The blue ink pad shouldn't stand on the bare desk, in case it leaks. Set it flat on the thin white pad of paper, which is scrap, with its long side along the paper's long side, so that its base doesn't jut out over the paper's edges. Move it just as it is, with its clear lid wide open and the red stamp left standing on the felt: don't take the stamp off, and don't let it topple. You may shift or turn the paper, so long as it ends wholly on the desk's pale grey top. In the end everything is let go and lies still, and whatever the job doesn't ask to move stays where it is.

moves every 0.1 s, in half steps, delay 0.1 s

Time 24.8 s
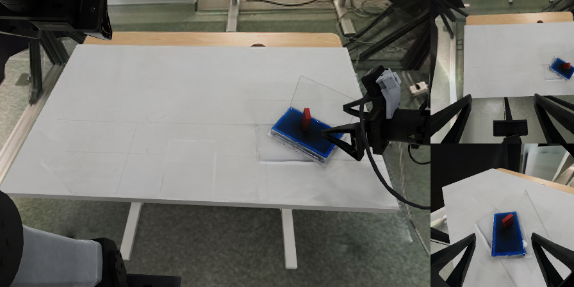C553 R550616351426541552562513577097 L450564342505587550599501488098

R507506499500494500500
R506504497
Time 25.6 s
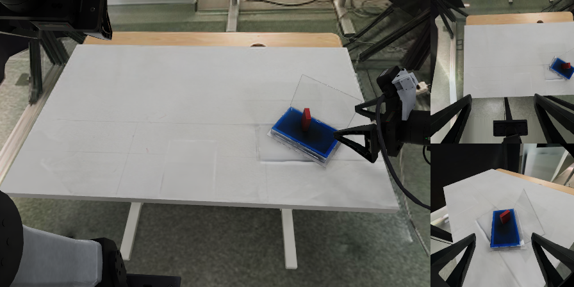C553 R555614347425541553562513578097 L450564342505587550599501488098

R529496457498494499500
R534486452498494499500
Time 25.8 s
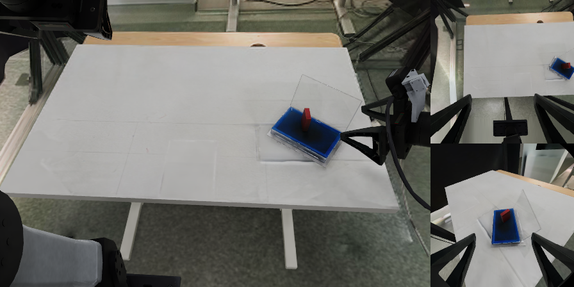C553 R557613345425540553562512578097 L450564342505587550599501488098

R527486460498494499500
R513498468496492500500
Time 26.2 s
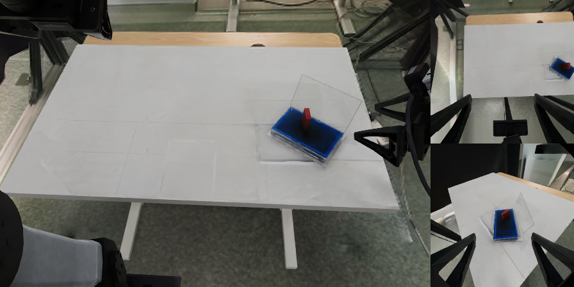C553 R560609342425539553561511578097 L450564342505587550599501488098

R503516486
R503514486
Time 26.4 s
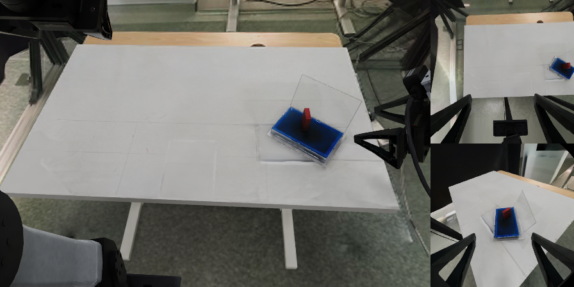C553 R560609341425540552561512578097 L450564342505587550599501488098

R502514488
R500510491
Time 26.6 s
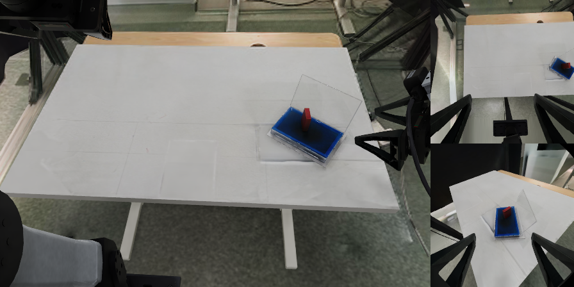C553 R560611340424541551560513579097 L450564342505587550599501488098

R500504496
hold
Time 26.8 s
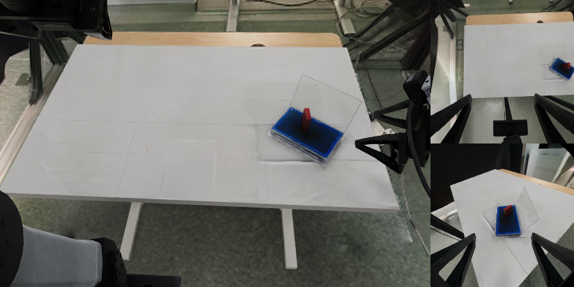C553 R560611340424541551560513579097 L450564342505587550599501488098

hold
hold
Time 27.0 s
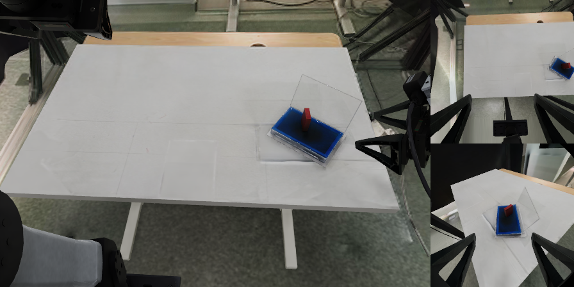C553 R560611340424541550559513579097 L450564342505587550599501488098

hold
hold
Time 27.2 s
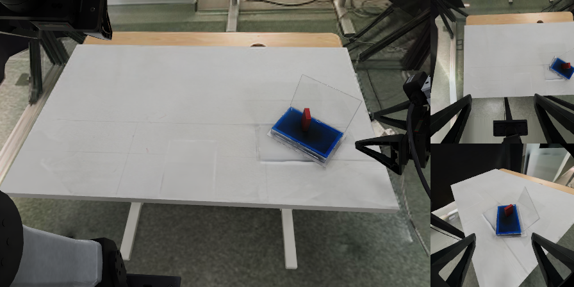C553 R560611340424541550559513579097 L450564342505587550599501488098

hold
hold
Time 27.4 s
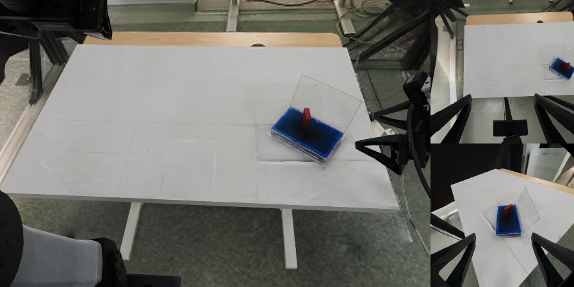C553 R560611340424541550559513579097 L450564342505587550599501488098

hold
hold
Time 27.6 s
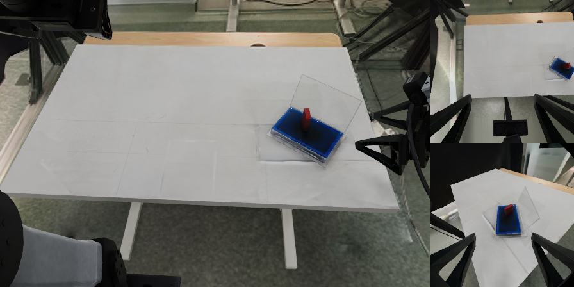C553 R560611340424541550559513579097 L450564342505587550599501488098

hold
hold
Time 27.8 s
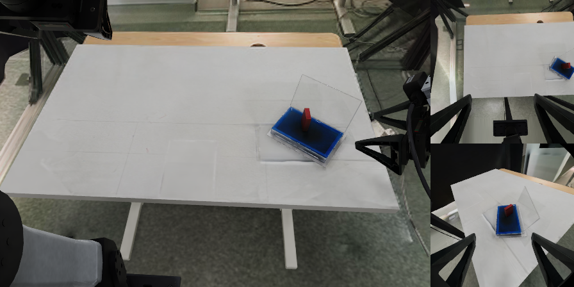C553 R560611340424541550559513579097 L450564342505587550599501488098

hold
hold
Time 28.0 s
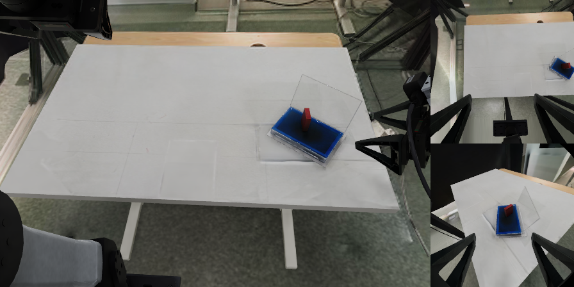C553 R560611340424541550559513579097 L450564342505587550599501488098

hold
hold
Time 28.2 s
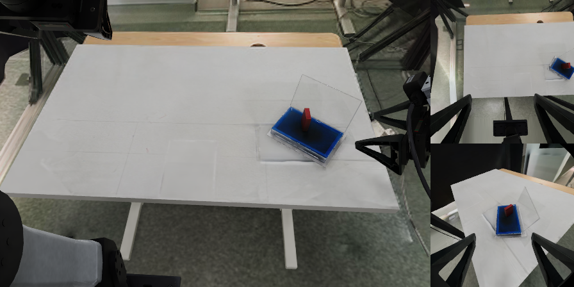C553 R560611340424541550559513579097 L450564342505587550599501488098

done
